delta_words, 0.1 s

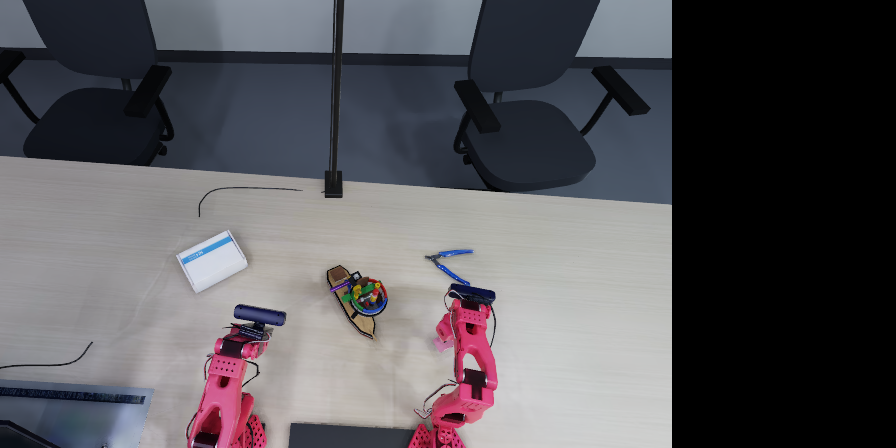R 263 828 288, 1 100 1, -91 1 -42, 5. L -140 784 274, 6 88 47, 98 4 -20, 18. Camera 878, 2 82 57, 100 -3 0

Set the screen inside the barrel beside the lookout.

R left 13 up 24 near 9 tipaway 7 tipright 1 close 5 L right 0 tipaway 0 close 1
